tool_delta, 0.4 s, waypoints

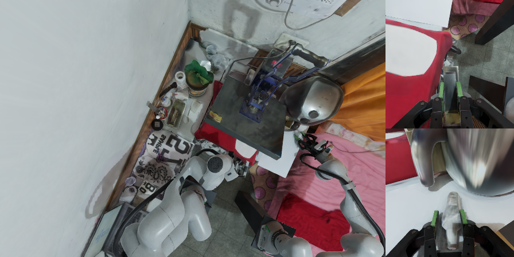R 748 1317 2, -59 39 70, 77 1 64, 43. L 236 1121 -161, 41 91 -10, -22 0 -97, 24. Camera 1319, 0 100 4, 100 0 0

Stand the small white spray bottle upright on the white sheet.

R499506507498502500457 L500500500500500500476
